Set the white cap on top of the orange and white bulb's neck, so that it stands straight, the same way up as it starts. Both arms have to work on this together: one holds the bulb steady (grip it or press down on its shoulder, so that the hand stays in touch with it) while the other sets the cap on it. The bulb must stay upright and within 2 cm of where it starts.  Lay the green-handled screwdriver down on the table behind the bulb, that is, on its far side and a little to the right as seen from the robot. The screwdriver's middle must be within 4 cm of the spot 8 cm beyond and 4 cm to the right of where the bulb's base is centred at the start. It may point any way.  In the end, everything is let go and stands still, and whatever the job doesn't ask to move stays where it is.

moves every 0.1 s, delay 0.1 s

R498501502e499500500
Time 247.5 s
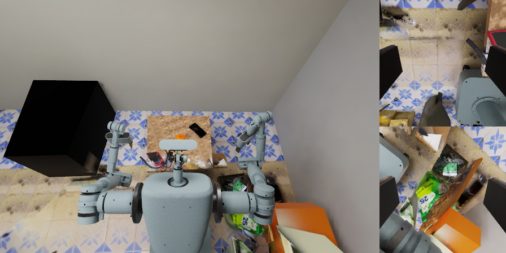C559 R588785384500600495577503564088e606783355 L380822402500600502600500503088e377801336

R492503508500502500500e497500502 L497496502
R483507514500504500500e494500503 L497496502
R474511519501505501500e490500504 L498498501
R466515523500506501500e487500505 L498498501
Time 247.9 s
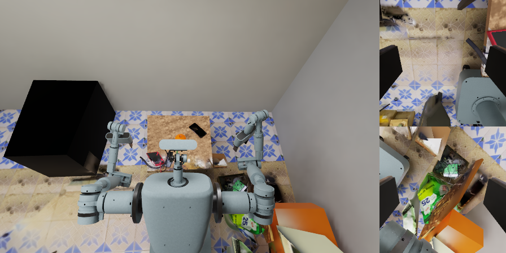C559 R583787388500600495580503560088e605783355 L380822402500600502600500503088e377801336

R459519525500507500500e484499507 L498498501
R451523526500508499500e481499507
R444527524500509500500e479499508
R438531522501510500500e477499507
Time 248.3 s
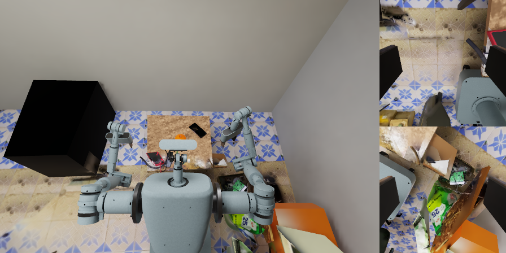C559 R564797399500600495586503550088e597783358 L380822402500600502600500503088e377801336

R435533519501510499500e475498507
R431536515502511499500e473497507
R430539510502512499500e472497506
R431540506503511499500e471496506
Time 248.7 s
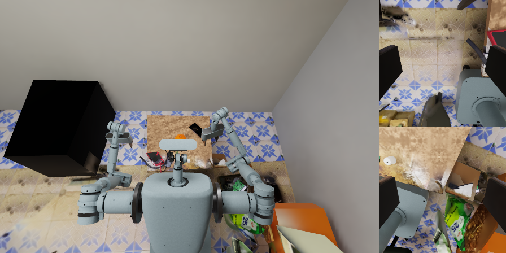C559 R538810407500600497593501537088e588783360 L380822402500600502600500503088e377801336

R433541501504511498500e471496505
R435541497504511499500e471495504
R440539495505510500500e472495503
R446537494506510500500e474495502
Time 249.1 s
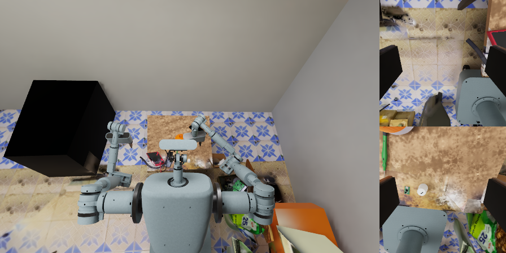C559 R506831407501600503599498517088e574781362 L380822402500600502600500503088e377801336

R451535492505509500500e475494502
R459531493505508500500e477494501
R465527494506507501500e480495500
R471522495505506502500e484496500
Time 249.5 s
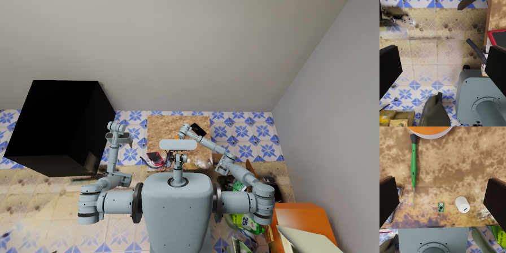C559 R486846404502599512600498503088e564779363 L380822402500600502600500503088e377801336

R479518496504505501500e487496500
R485513498503503501500e490497500
R491506500e494498500
R498502501e497498500
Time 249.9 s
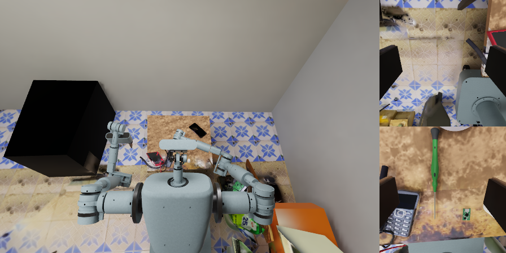C559 R477852402501599517600499497088e559778362 L380822402500600502600500503088e377801336

hold
hold
R500500502
R499500502
hold
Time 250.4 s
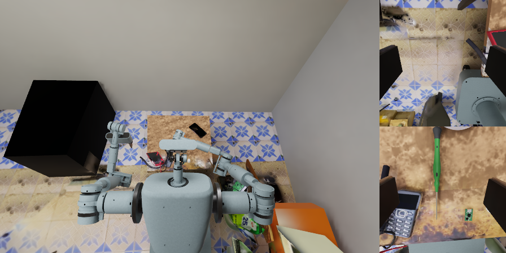C559 R476853402501599517600500497088e558778362 L380822402500600502600500503088e377801336

hold
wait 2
R499505501499501500460
R497511502498501500460
R497508501499500500460
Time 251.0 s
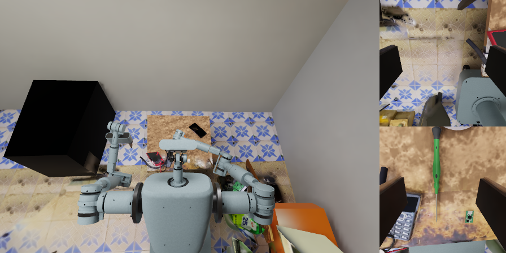C559 R476855403501599516600499496062e558777363 L380822402500600502600500503088e377801336

R498508500499500500475e497494504
R497511501498500500488e495493504
R498513502497501499495
R497513501
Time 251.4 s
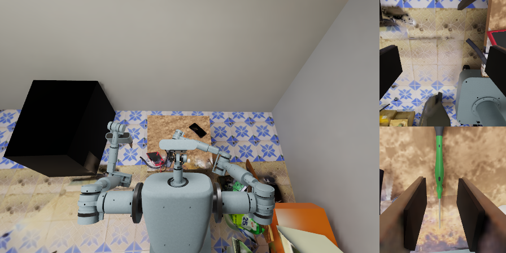C559 R475859403501599514600499495030e556776363 L380822402500600502600500503088e377801336

R498507501
R499508500
R499512501
R500514501
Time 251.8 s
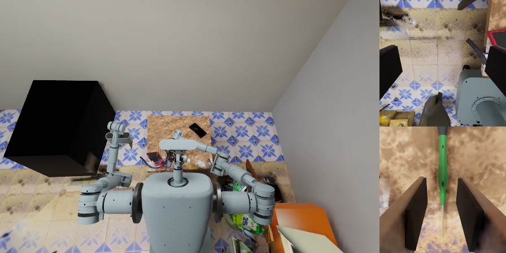C559 R474863404502599513600499495029e553776362 L380822402500600502600500503088e377801336

R500511501
R500507500
R500506500
R500506500
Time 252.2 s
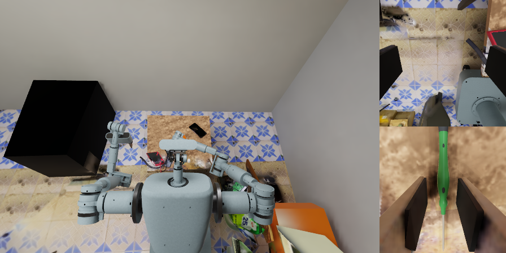C559 R474867405502599513600499495029e552776362 L380822402500600502600500503088e377801336

R500504500
R500502500499500500472
R500501500499500500472
R499500500500499500489
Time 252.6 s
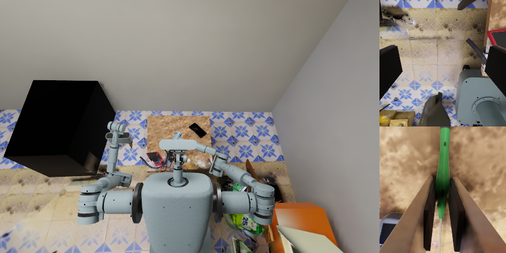C559 R474869405501599512600499494013e551776361 L380822402500600502600500503088e377801336

R500500500500499500490
R500500500500500500489
R496497498
R491494494
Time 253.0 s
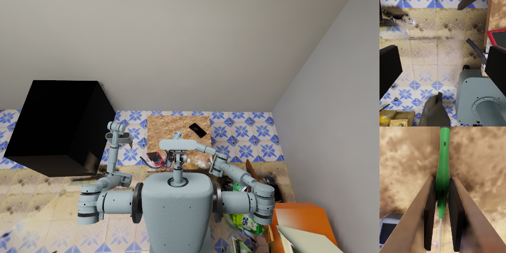C559 R474869405501599512600499495012e551776361 L380822402500600502600500503088e377801336

R492495495
R495487496
R498478496
R496464496e506490510
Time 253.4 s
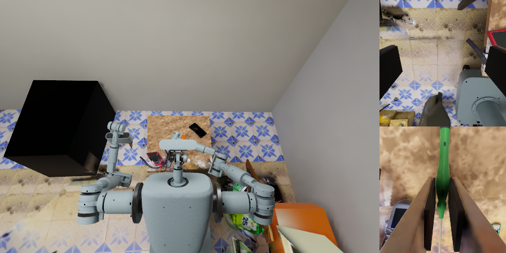C559 R471864402501599512600499495012e550775362 L380822402500600502600500503088e377801336

R494452494
R499449497
R503450499501499502490
R516458510501498508490
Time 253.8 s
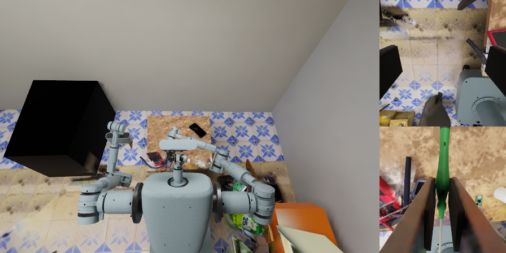C559 R470844399501599512600500496012e554771366 L380822402500600502600500503088e377801336

R528465518500497514490
R537471522500497514490
R539472523500497514490e558515495
R539473523500496514490e552515489
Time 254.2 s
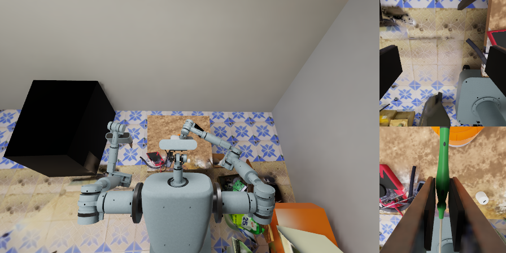C559 R479830405484598511599516500012e572772369 L380822402500600502600500503088e377801336

R537473521500497514490
R538473522500497514490
R539474522499497514490
R523486513499499507490
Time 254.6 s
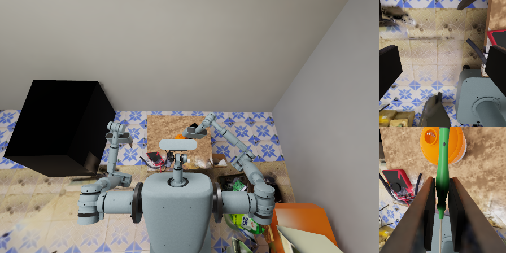C559 R497816416460591509591540507012e595776365 L380822402500600502600500503088e377801336

R507498504
hold
hold
hold
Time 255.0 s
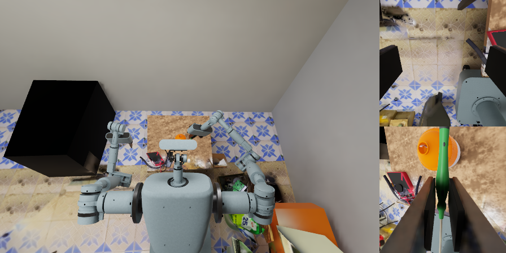C559 R502814418457590509590543506012e601776364 L380822402500600502600500503088e377801336

R500505503
R500510506
R500506504
R500507504
R500510507
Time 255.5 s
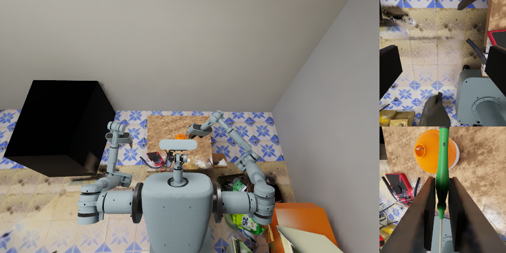C559 R502817420456590508590543506012e600776363 L380822402500600502600500503088e377801336

R500512508
R500512507
R500508505
R500508505
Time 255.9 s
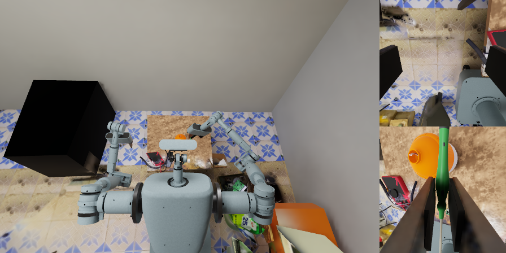C559 R501822423457590508590543507012e599777363 L380822402500600502600500503088e377801336

R500510507
R500511507
R500512507
R500508505
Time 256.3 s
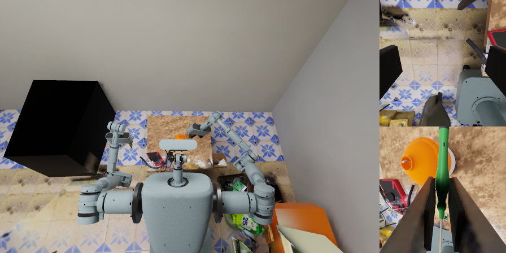C559 R501826426457590508590543507012e598777363 L380822402500600502600500503088e377801336

R500508505
R499510507
R500511507
R500511507
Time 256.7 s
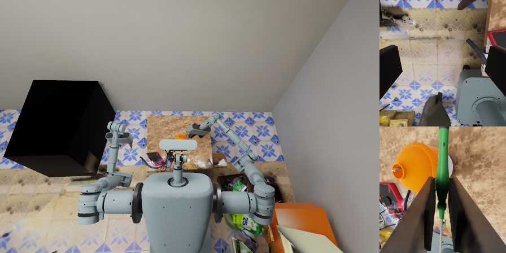C559 R501830428457590508590543507012e597778363 L380822402500600502600500503088e377801336

R500508505
R500508505
R500510507
R499511507
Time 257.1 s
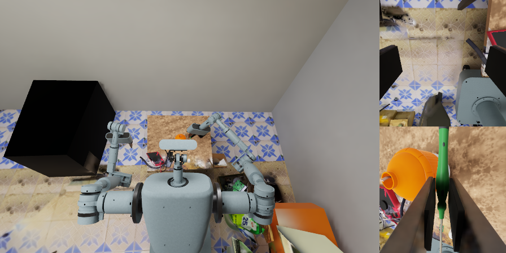C559 R501835431457590508590543507012e595778363 L380822402500600502600500503088e377801336

R499511507
R500508505
R500508505
R500510507
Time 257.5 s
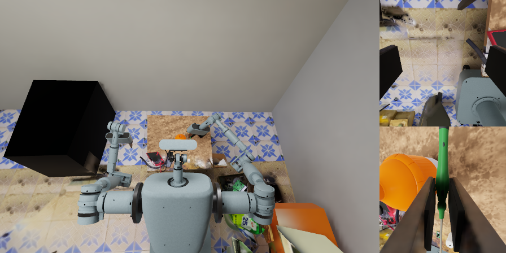C559 R501839433457590508590543506012e594778363 L380822402500600502600500503088e377801336

R500511507
R500511507
R500508505
R500508505
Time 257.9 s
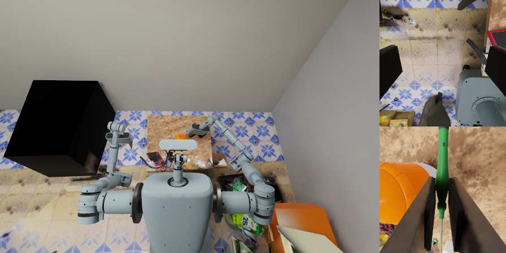C559 R501844436457590508590543506012e591778364 L380822402500600502600500503088e377801336

R499510507
R499511508
R500511508
R500507505
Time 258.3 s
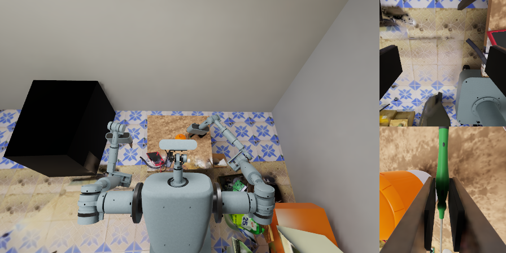C559 R501848439457590508590543507012e589778365 L380822402500600502600500503088e377801336

R499507505
R500510507
R500511507
R500511508
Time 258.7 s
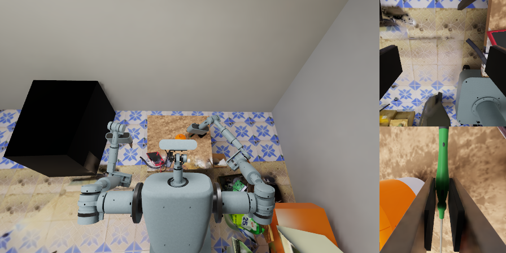C559 R501853442457590508590543507012e586777365 L380822402500600502600500503088e377801336

R499507505
R499508504
R499511506
R498512506
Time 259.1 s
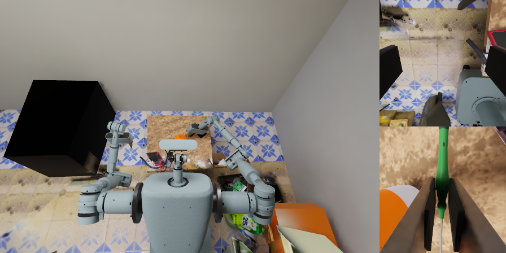C559 R501856444457590508590543507012e584776366 L380822402500600502600500503088e377801336

R497511506
R498507504
R497507502
R495511502
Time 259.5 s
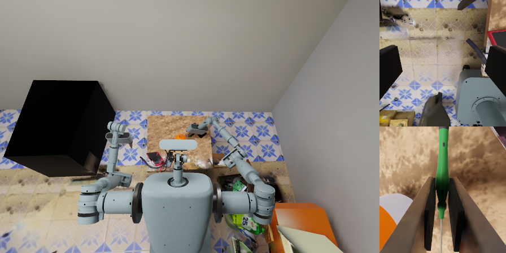C559 R501861447457590508590543506012e580774368 L380822402500600502600500503088e377801336

R495512502
R496510502
R497507501
R496505501
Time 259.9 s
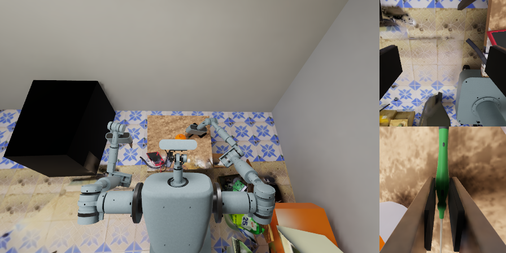C559 R499866448457590508590543507012e575772369 L380822402500600502600500503088e377801336

R497505501
R498503500
R497500500500500500514
R495498500500500500513
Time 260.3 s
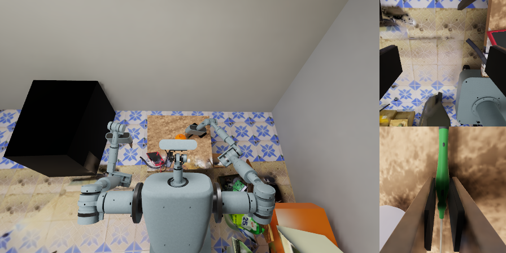C559 R497867448456590508590543506015e573771369 L380822402500600502600500503088e377801336

R496495499500500501509
R500495499
R505488498
R511480497
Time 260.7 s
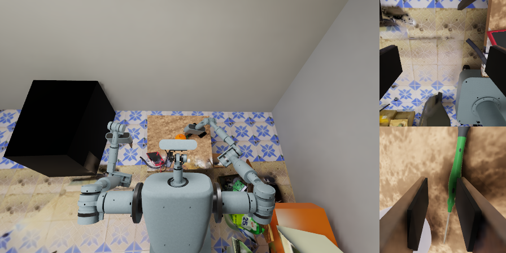C559 R495864448455589508589545507027e574772369 L380822402500600502600500503088e377801336

R519472488501497495507e535504498
R527468479502495490507e541500500
R530471474502493488512
R531473470502492487510
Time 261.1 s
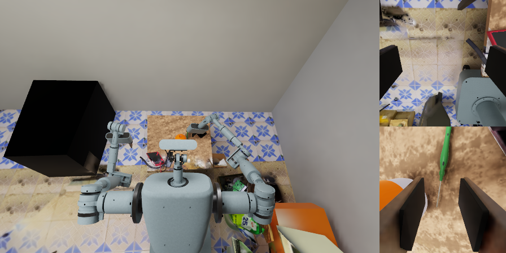C559 R504851441464593507593535512038e587773368 L380822402500600502600500503088e377801336

R517484484502495493500
R504497498
hold
hold
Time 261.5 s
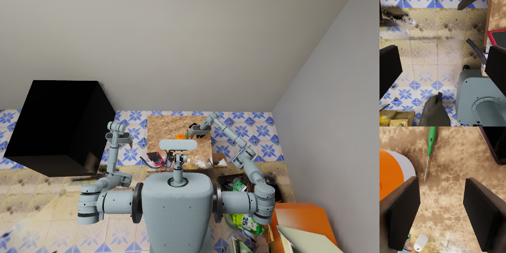C559 R510846435472596506595527518044e594772368 L380822402500600502600500503088e377801336

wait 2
R497504489499499498500e497503498
R489515461499495492500e492512493
R481524432500491487500e486521487
R476524415502490485500e482527482
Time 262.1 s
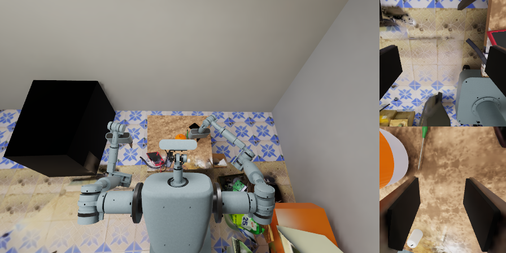C559 R509851424481598505596518522044e592776366 L380822402500600502600500503088e377801336

R477517416504491487500e481527480
R480508430505492492500e484523481
R487503456504495496500e490515487
R494501483e495506495
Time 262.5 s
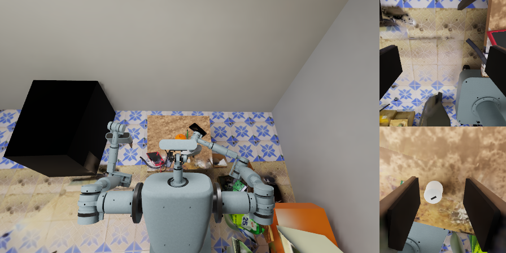C559 R501857394496600509595501533044e586785359 L380822402500600502600500503088e377801336

R498500496
hold
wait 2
R500506502
R500511503
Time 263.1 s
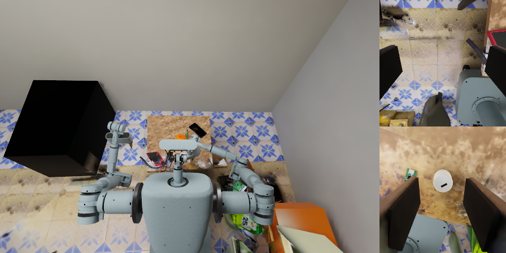C559 R500858390497599510594499534044e585787357 L380822402500600502600500503088e377801336

R501510502
R500510501e495509491
R499513501e494510490
R499509500
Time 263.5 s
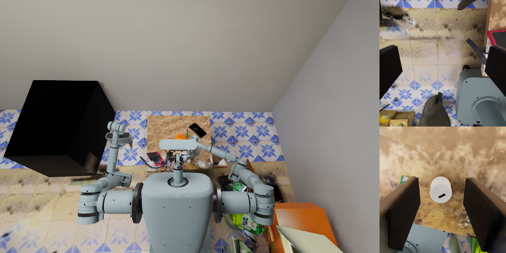C559 R500862391497599510594499534044e584789355 L380822402500600502600500503088e377801336

R500505500
R500506500
R500504500499500500495
R500501500499500500495
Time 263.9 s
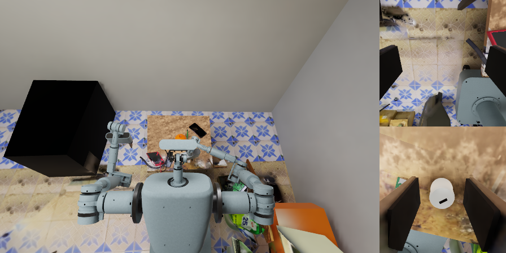C559 R500865391497599510594499534044e584790354 L380822402500600502600500503088e377801336

R500500500500500500489
R500500500500500500489
R500500500500500500489
R500500500500500500489
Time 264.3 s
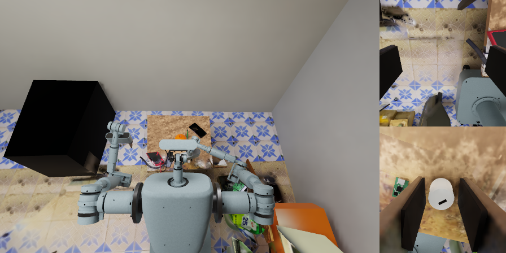C559 R500865391497600509594499534030e583790354 L380822402500600502600500503088e377801336

R500500500500500500489
R500500500500500500489
R500500500500500500489
R500500500500500500495
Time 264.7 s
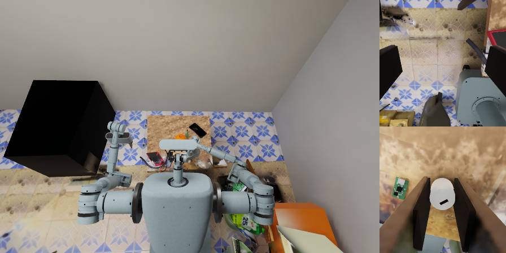C559 R500865391497600509594499534022e583790354 L380822402500600502600500503088e377801336

R500500500500500500495
R499490504500500500495
R497480507500500500505
R494467513
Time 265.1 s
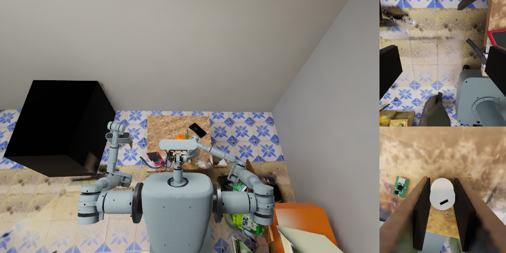C559 R500863392497600509594499534022e583789355 L380822402500600502600500503088e377801336

R491457518
R489456523
R488458527
R486462531
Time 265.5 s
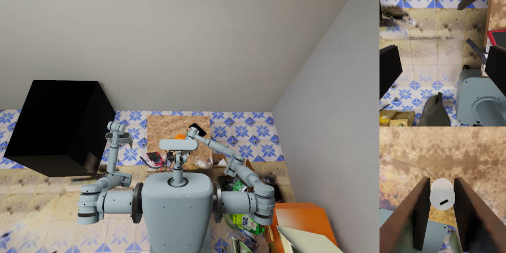C559 R496848398497600509594500534022e579783361 L380822402500600502600500503088e377801336

R484466535
R483470537
R483471538
R483472539
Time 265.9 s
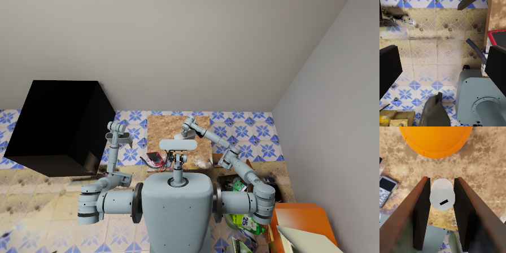C559 R490832415498600509594499534022e568769370 L380822402500600502600500503088e377801336

R482472539e474454518
R490483523e487469512
R498493507
hold
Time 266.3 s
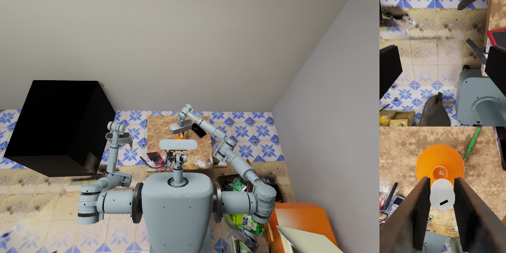C559 R484822428496599510594500533022e560756376 L380822402500600502600500503088e377801336

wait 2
L502501502500501499500e501500500
L509505505501505497500e503501499
L519511508502511495500e505503496
L529516511503515493500e507504494
